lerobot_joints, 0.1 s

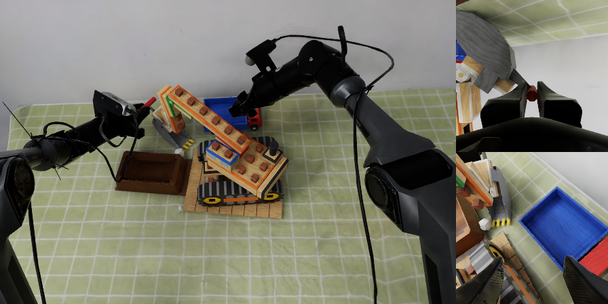R joints 19 137 -126 37 59 -37, 508 2 132, 20 63 -75, 78 -56 -26, 54. L joints 13 127 -72 69 -49 -44, 539 246 89, 75 -56 -36, 58 81 -5, 11. Camera 13 -3 711, 54 5 -84, 1 -100 -5
{"right_j1.pos": 18.6, "right_j2.pos": 137.2, "right_j3.pos": -126.1, "right_j4.pos": 36.6, "right_j5.pos": 59.4, "right_j6.pos": -37.4, "right_grip.pos": 54, "left_j1.pos": 12.7, "left_j2.pos": 126.9, "left_j3.pos": -72.1, "left_j4.pos": 68.6, "left_j5.pos": -48.7, "left_j6.pos": -43.9, "left_grip.pos": 11}

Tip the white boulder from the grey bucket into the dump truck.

{"right_j1.pos": 18.6, "right_j2.pos": 137.2, "right_j3.pos": -126.1, "right_j4.pos": 36.6, "right_j5.pos": 59.4, "right_j6.pos": -37.4, "right_grip.pos": 55, "left_j1.pos": 11.5, "left_j2.pos": 125.5, "left_j3.pos": -71.5, "left_j4.pos": 69.2, "left_j5.pos": -49.7, "left_j6.pos": -44.9, "left_grip.pos": 7}
